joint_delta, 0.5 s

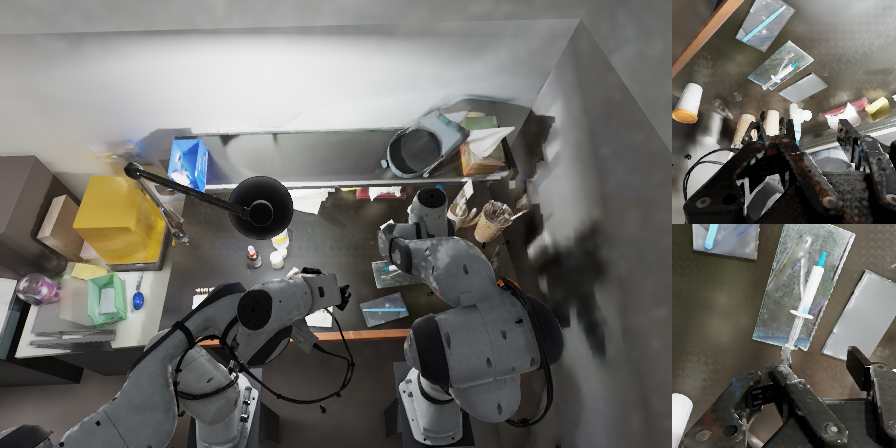R joints -24 -23 30 -161 11 147 60, 391 -295 172, 12 -7 -99, 91 41 8, 53. L joints -41 -62 -27 -170 -24 148 -7, 201 -36 360, 45 -44 -78, 67 74 -3, 43. Camera -181 -16 1259, 53 -2 -85, -4 -100 0

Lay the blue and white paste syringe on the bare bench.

R449600551527472532625494 L466688464501415743467491
